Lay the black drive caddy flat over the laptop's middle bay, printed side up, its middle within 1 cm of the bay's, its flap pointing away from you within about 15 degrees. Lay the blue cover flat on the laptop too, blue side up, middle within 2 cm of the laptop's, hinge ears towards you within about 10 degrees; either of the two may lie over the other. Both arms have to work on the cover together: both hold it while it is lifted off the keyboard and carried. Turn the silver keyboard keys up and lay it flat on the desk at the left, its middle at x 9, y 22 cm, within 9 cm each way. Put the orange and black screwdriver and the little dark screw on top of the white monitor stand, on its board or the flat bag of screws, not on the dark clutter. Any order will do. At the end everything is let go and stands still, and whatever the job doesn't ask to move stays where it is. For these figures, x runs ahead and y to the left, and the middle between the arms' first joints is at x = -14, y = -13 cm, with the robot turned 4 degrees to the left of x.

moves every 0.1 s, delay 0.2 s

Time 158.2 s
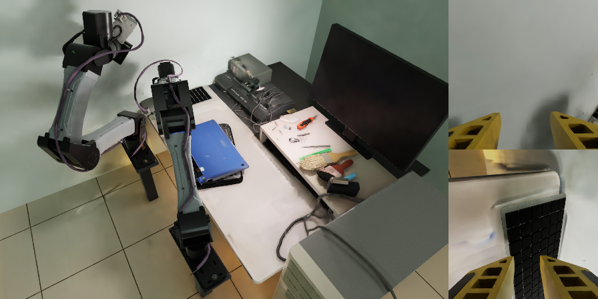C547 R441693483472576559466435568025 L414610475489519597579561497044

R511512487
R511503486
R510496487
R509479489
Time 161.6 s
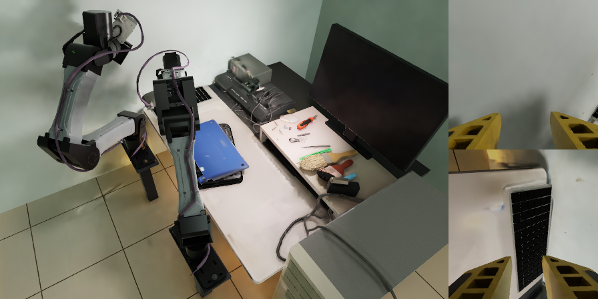C547 R447678475471575560467434567028 L414610475489519597579561497044

hold
hold
hold
hold
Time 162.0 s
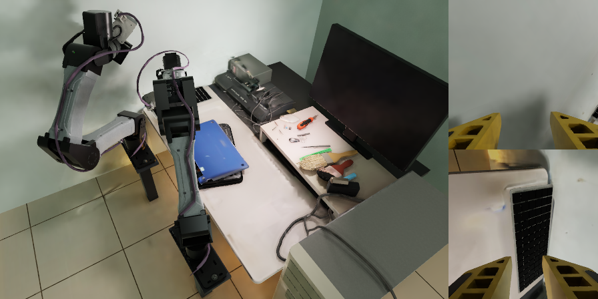C547 R447679475471575560467434567028 L414610475489519597579561497044

done
